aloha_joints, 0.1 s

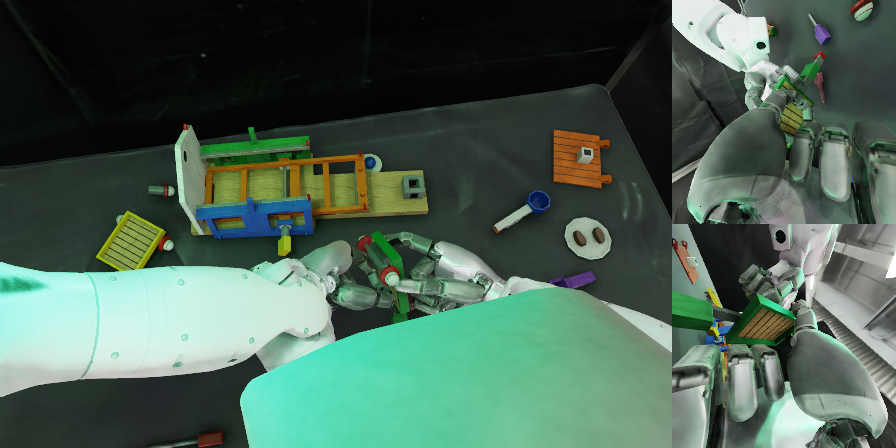R joints 29 -54 22 97 -31 1 21, 367 -49 148, -2 97 25, -80 -17 58, 78, tips -58 -52 200, -58 -147 200, -25 -78 97, -5 -81 92, 14 -86 82. L joints 107 -27 -44 112 -16 -33 -20, 351 -37 124, -25 -65 -71, 82 25 -51, 23, tips -46 78 195, -45 111 195, -27 76 99, -5 78 94, 13 84 84. Camera 159 60 799, 41 -7 -91, -17 -98 0
[1.867, -0.464, -0.775, 1.959, -0.275, -0.571, -0.343, 0.25, -0.046, 0.078, 0.195, -0.045, 0.111, 0.195, -0.027, 0.076, 0.099, -0.005, 0.078, 0.094, 0.013, 0.084, 0.084, 0.508, -0.940, 0.391, 1.687, -0.533, 0.020, 0.373, 0.82, -0.058, -0.052, 0.200, -0.058, -0.147, 0.200, -0.025, -0.078, 0.097, -0.005, -0.081, 0.092, 0.014, -0.086, 0.082]

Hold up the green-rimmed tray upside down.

[1.867, -0.464, -0.775, 1.960, -0.275, -0.569, -0.342, 0.08, -0.046, 0.078, 0.195, -0.046, 0.111, 0.195, -0.027, 0.076, 0.099, -0.005, 0.078, 0.094, 0.013, 0.084, 0.084, 0.512, -0.942, 0.394, 1.681, -0.532, 0.031, 0.376, 0.79, -0.058, -0.052, 0.200, -0.058, -0.147, 0.200, -0.025, -0.078, 0.097, -0.005, -0.081, 0.092, 0.014, -0.086, 0.082]
